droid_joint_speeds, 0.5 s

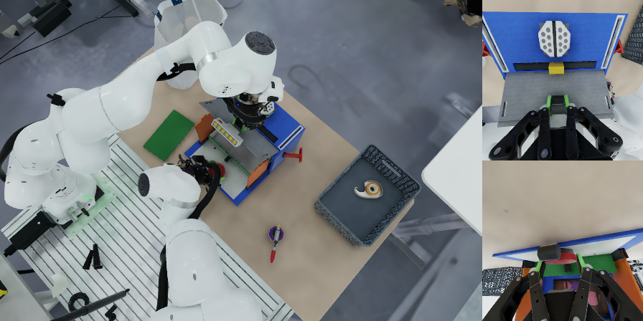R joints 34 16 24 -124 -66 130 -58, 420 16 24, 59 -18 -79, 28 96 -1, 64. L joints -43 37 20 -47 -17 75 -30, 546 13 258, -18 1 -98, -3 -100 0, 27. Camera 255 -259 1183, 21 20 -96, 68 -73 0

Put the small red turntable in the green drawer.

[-0.05, -0.19, 0.02, 0.06, 0.21, -0.02, -0.35, 0.71, 0.00, 0.00, 0.00, 0.00, 0.00, 0.00, 0.00, 1.00]
